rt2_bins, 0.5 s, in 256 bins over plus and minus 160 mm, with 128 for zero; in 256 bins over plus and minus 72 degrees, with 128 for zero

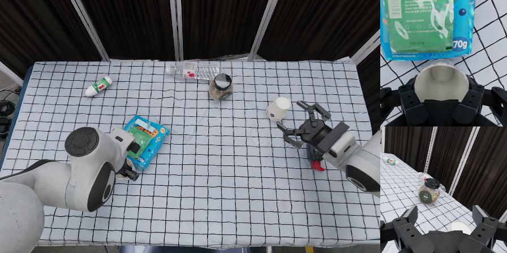R 577 -332 156, 73 66 -21, 69 -67 29, 85. L 399 200 63, 0 1 -100, -51 -86 -1, 65. Camera 261 -35 858, 35 2 -94, 3 -100 -1

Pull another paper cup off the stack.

0 154 102 95 147 147 124 1 129 128 150 124 124 127 0
